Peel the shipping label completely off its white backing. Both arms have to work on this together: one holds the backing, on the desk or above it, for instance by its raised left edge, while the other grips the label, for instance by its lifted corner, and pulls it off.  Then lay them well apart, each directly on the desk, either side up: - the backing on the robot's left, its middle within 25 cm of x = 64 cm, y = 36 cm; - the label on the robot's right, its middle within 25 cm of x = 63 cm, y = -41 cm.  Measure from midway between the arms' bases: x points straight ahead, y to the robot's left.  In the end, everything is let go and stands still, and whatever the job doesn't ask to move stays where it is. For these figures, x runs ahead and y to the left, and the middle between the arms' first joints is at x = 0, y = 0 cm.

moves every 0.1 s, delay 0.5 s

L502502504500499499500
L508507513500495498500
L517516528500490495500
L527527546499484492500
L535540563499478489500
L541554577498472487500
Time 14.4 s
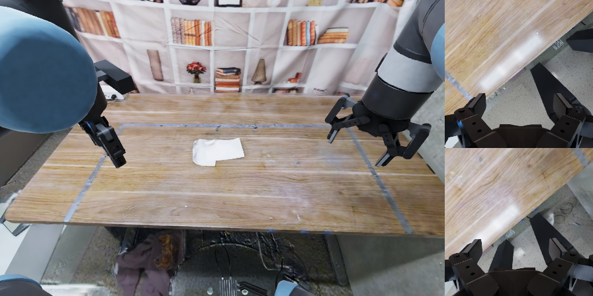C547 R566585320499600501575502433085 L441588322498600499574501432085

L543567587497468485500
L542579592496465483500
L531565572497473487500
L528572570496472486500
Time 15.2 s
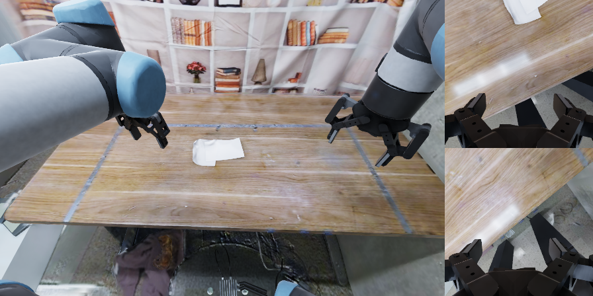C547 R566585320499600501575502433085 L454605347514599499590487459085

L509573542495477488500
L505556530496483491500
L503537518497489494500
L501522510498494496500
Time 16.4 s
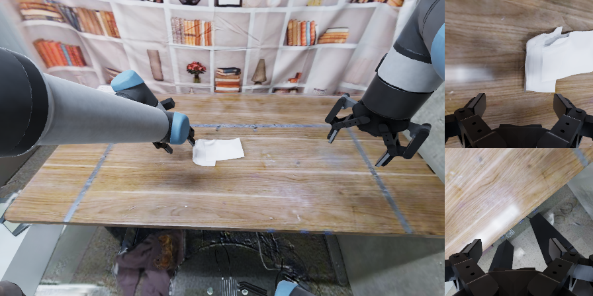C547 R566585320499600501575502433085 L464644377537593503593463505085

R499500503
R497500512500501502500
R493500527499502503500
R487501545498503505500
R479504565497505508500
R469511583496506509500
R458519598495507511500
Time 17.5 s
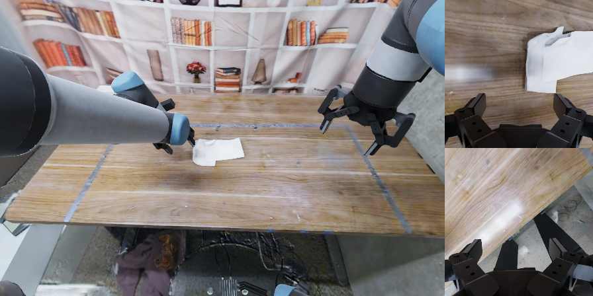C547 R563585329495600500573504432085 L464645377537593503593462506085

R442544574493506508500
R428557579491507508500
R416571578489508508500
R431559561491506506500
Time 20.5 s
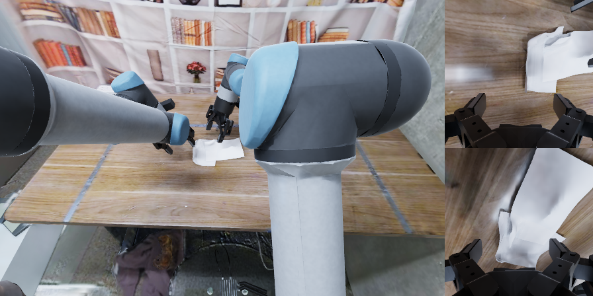C547 R489649398467590472552493415085 L464645377537593503593463506085

R497504497500500500481 L508513502499500500478
R497504497500500500482 L507514501500500500479
R498505497500500499487 L506514501500500500489
R498505497 L506514501
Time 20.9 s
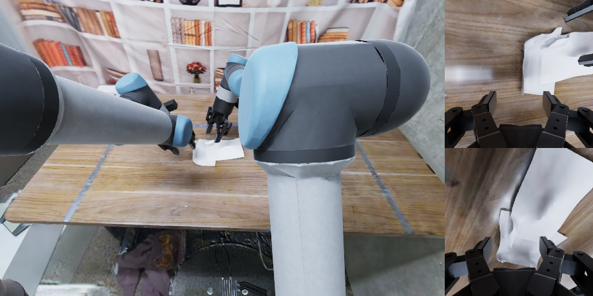C547 R488649398467590473552493415053 L466647378537593503592462506052

R498505497 L505513500
R499505497 L504513499
R499505497 L504512499
R499506497 L503512499
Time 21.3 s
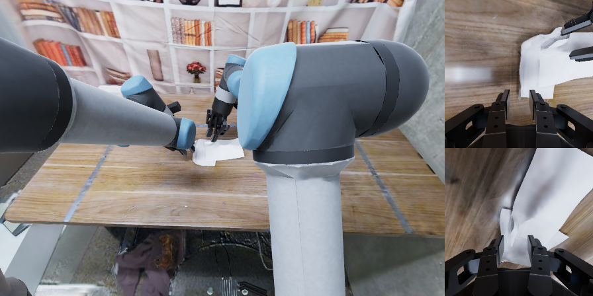C547 R487649398467590473552494415029 L468649378537593503592462506025

R499507496 L503511498
R499507496 L502511498
R499507496 L502510498
R499507496 L501510498
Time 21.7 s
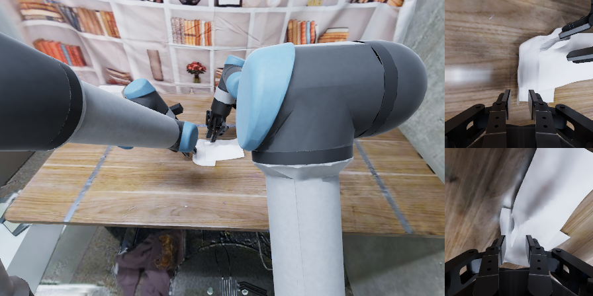C547 R487650397467591473552494415027 L470651379538593503592462506024

R499507497 L501509498
R499507497 L501508498
R499506497 L501508498
R499506497 L501508498
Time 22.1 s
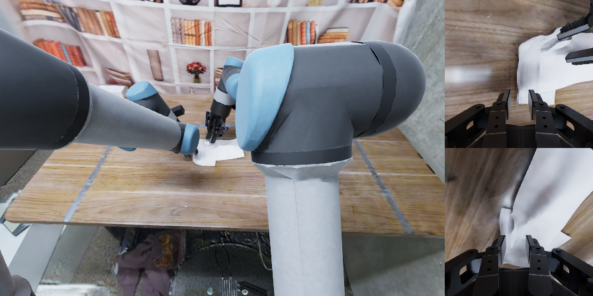C547 R486651397467591473552494415027 L471653379538593504592462506024

R499506497 L501508498
R499506497 L501508498
R499506497 L501508498
R499506497 L501508498
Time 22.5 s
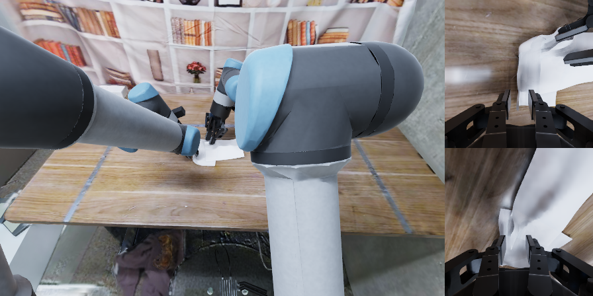C547 R486652397467591473552494415027 L471654379538593504592462506024

R499506497 L500508498
R499506497 L500508498
R499505497 L500507498
R500504497 L500506498
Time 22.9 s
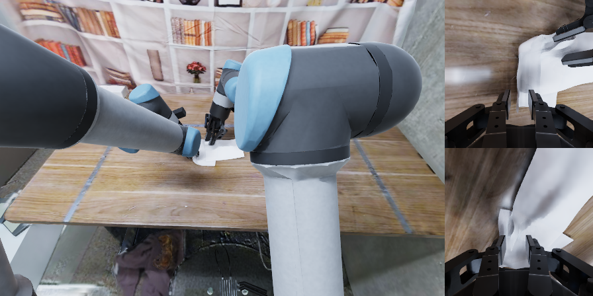C547 R485653396467591473552494415027 L472655379538593504592462506024

R500503497 L500505498
R500503498 L500505497
R500502498 L500504498
R500501499 L500503498
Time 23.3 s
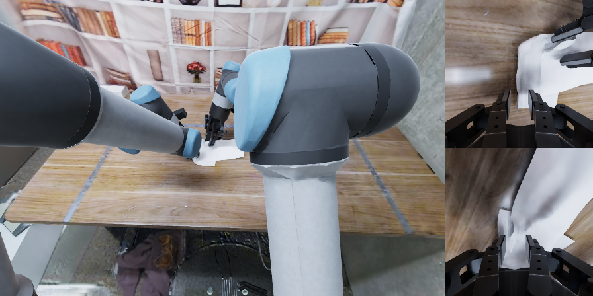C547 R485654396467591473552494415027 L472656379538593504592462506024

L500502499
hold
hold
hold
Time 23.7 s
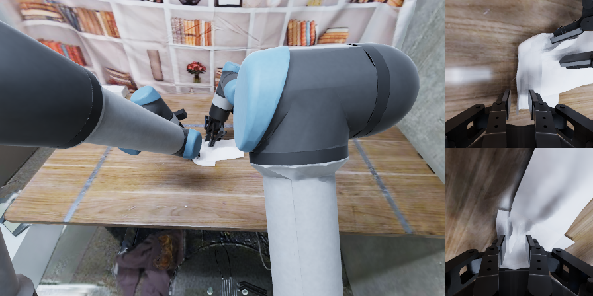C547 R485655396467591473552493415027 L472657379538593503592462506024

hold
R500500500 L500499500500499500476
L500499500500499500476
L500499500500500500476
